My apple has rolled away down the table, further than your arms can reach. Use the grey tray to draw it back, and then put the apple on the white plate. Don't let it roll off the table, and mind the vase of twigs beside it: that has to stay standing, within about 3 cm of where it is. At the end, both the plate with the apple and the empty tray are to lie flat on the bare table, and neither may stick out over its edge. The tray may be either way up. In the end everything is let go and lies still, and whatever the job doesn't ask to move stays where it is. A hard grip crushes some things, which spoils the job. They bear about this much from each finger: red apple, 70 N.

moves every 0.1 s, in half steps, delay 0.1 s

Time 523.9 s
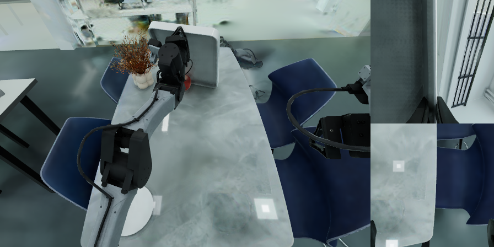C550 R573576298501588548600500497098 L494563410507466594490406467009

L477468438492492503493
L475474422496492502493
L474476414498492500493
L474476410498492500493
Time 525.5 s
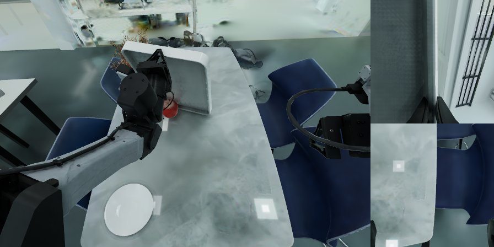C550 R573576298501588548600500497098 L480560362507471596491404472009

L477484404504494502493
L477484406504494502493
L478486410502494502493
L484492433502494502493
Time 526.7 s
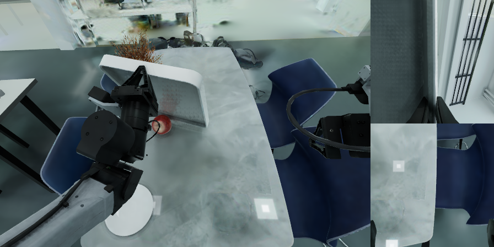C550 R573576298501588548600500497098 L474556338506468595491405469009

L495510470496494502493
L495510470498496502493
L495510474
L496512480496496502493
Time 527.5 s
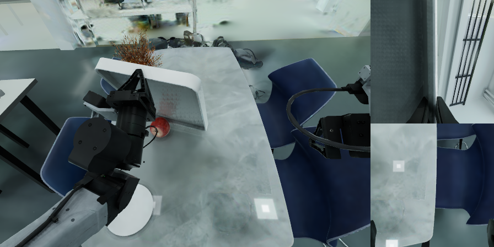C550 R573576298501588548600500497098 L474555334506468595490406469009

L497512492496496504493
L498510496496496504493
L498510500496496502493
L498508500
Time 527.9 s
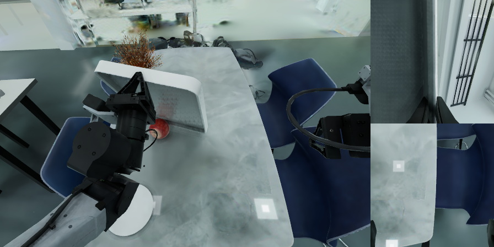C550 R573576298501588548600500497098 L473556333505469595492405470009

hold
hold
hold
hold
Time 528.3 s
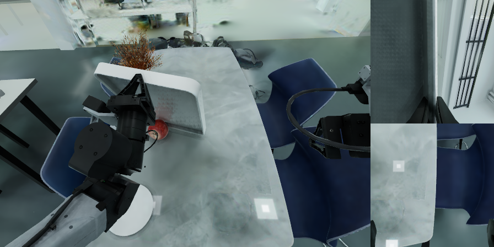C550 R573576298501588548600500497098 L473557333504470595493405470009

hold
L506482521
L513466541
L514438551
L512412549506502497493
L510394531510502497493
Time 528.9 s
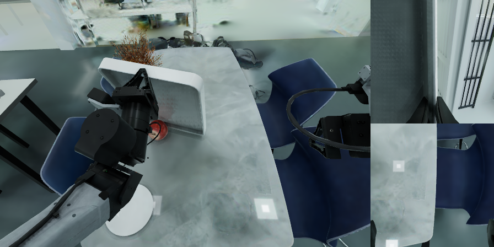C550 R573576298501588548600500497098 L476554339504474597495403475009

L506386521512504497493
L516396512511506507493
L527408509508510517493
L543424503507514529493
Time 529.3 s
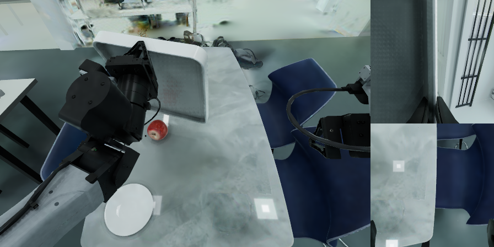C550 R573576298501588548600500497098 L478540340507473596497404473008

L556432500508520537493
L566436494511522543493
L573438490511526547493
L577444487514528549493
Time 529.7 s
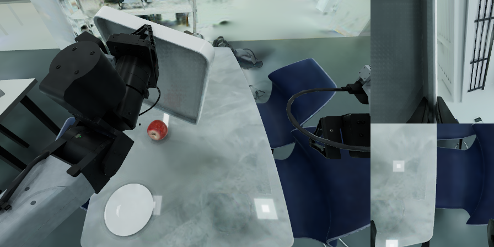C550 R573576298501588548600500497098 L484533339520476595513405473008

L575448485514526551493
L573458486516526551493
L571464486516526551493
L569474488514526553493
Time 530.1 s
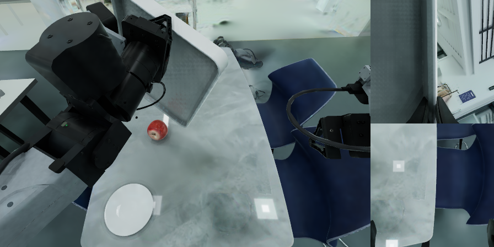C550 R573576298501588548600500497098 L494530336537482591531410470008

L567480490514526553493
L565488491516528553493
L564494493516528553493
L562506495516528553493
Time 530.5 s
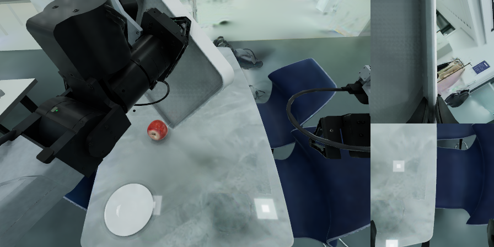C550 R573576298501588548600500497098 L502532335552495585548419466008

L560514497516528553493
L558524499516528553493
L556530500514528553493
L553536502514530551493
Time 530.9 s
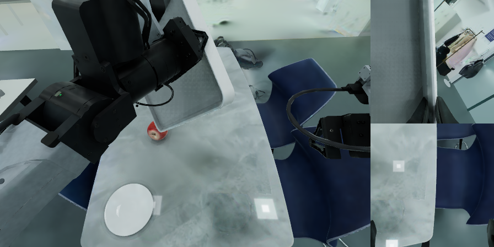C550 R573576298501588548600500497098 L510540333563511577561431460008

L549538504516530551493
L547544507516530551493
L545550507516530551493
L543554507516532551493
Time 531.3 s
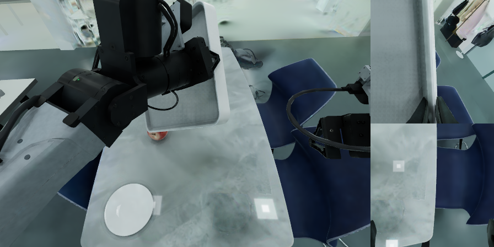C550 R573576298501588548600500497098 L516551332569530566569445453009

L541558507516532549493
L539562510518532548493
L537564510518534548493
L535566510518534548493
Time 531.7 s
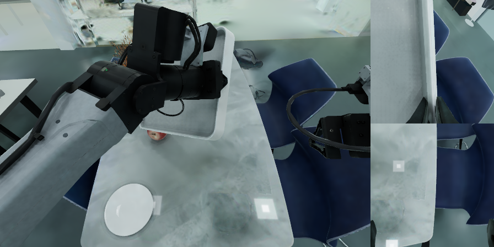C550 R573576298501588548600500497098 L522565331570548554572459444009

L534568512518534548493
L524540515518526534493
L522542516518526534493
L522550516516526538493
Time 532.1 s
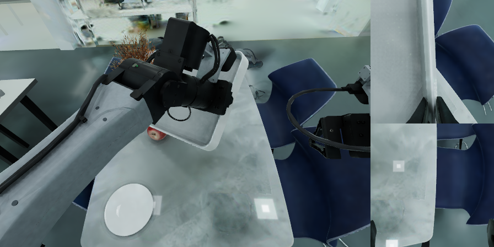C550 R573576298501588548600500497098 L525576330567561543569471434009

L528568515515530545493
L528580517516532549493
L525586521516532551493
L521582524516532549493
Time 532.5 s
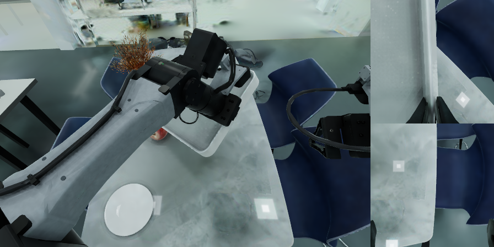C550 R573576298501588548600500497098 L530588328559575532563483424009

L521582524516532549493
L521584522516534549493
L513558523516524536493
L507558525518524536493
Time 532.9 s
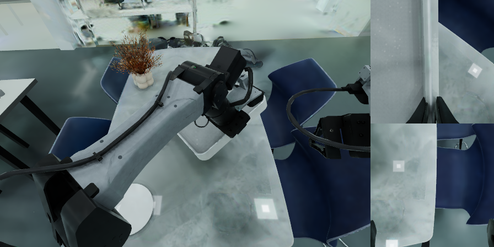C550 R573576298501588548600500497098 L535602326547585522552493415009

L505564526517524540493
L501552528516518534493
L505568524514522539493
L502576520511524543493
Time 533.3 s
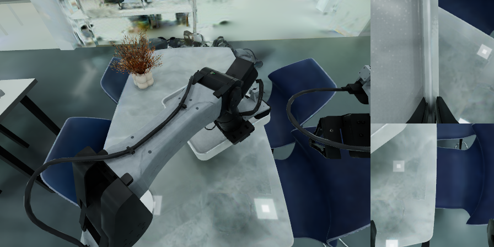C550 R573576298501588548600500497098 L536610326538591518543500410009

L499560524512518535493
L501570524512520537493
L496576519511522539493
L493560523514518533493
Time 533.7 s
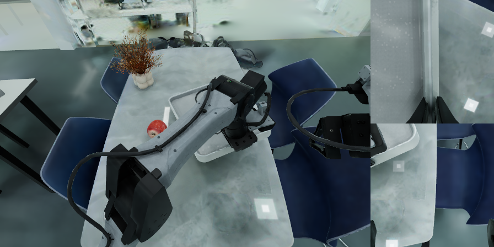C550 R573576298501588548600500497098 L539620325526596513532504405009

L490572521507516529493
L488578519503514526493
L486566522504510522493
L484574520500506518493
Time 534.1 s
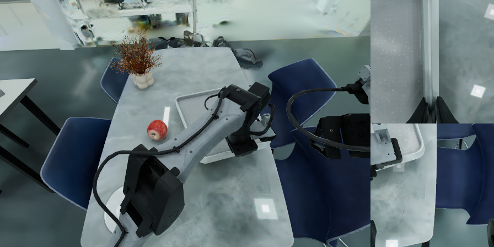C550 R573576298501588548600500497098 L539630325519598509524504403009

L484572520497502512493
L484578516493502511493
L481586510489502513493
L478588503487502514493
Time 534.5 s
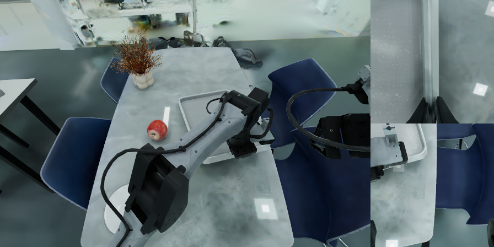C550 R573576298501588548600500497098 L541633327520597510522506403009

L478590501485500512493
L475590497483500512493
L473582495483500512493
L473582495483498512493
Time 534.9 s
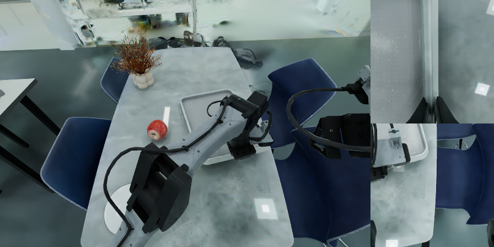C550 R573576298501588548600500497098 L541637327520597511521506403008

L473582495481498512493
L473584495481498510493
L473586495481498510493
L473582495481498510493
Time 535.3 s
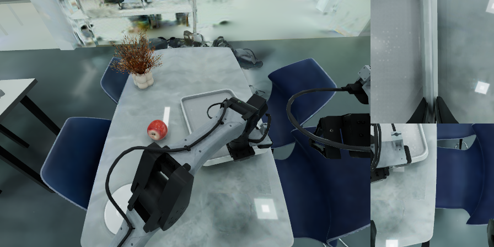C550 R573576298501588548600500497098 L541639327519598510521506402008

L473576493481496510493
L475572493483496508493
L475568493483496508493
L475564491483496508493
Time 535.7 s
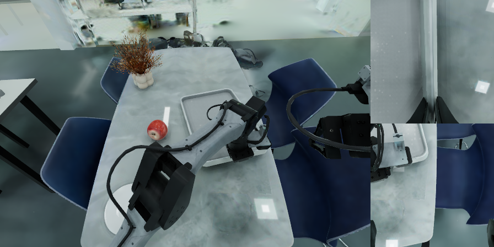C550 R573576298501588548600500497098 L541641328519598510520506402008

L475560491483496508493
L475560491483496508493
L479554490483496508493
L483542492487496506493
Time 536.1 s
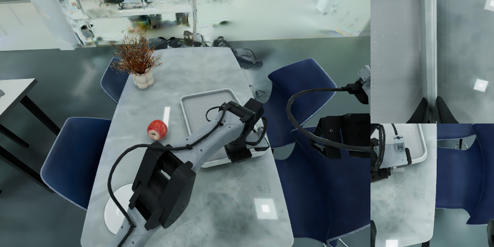C550 R573576298501588548600500497098 L539646328517598506520503402008

L491522493492496503493
L495506494494496501493
L493506495496496502493
L495506494496496502493
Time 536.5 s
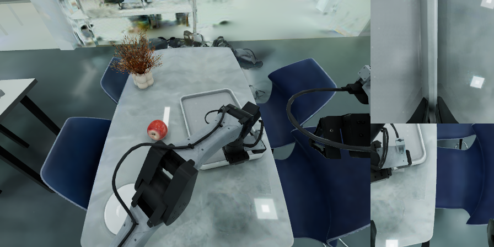C550 R573576298501588548600500497098 L539648328517599504520501402008

L495506494
L496506496
L496504496496496502527
L498504496498496502527
L502502502502500500518
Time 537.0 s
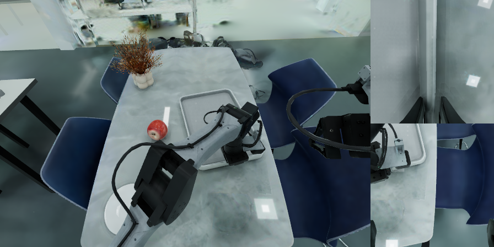C550 R573576298501588548600500497098 L538648325516599499523496403033

L503500510508504501500
L503502510508506501500
L503500510508506501500
L499484510508506501500
L497468508508506501500
L487440514508506501500
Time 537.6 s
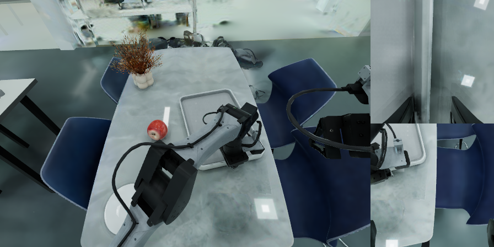C550 R573576298501588548600500497098 L537648325516599499524495403034

L478412519510504499500
L467396542517502490500
L450390554519500486500
L420384561520498482500
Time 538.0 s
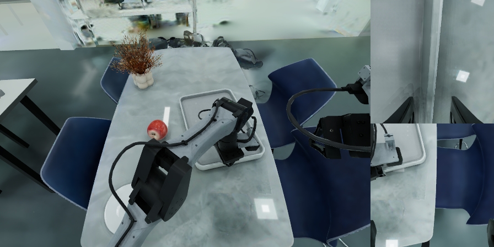C550 R573576298501588548600500497098 L530643327513599496529492405034

L401384566522496477500
L389396565523496475540
L386408563525496475540
L383416554525498475540
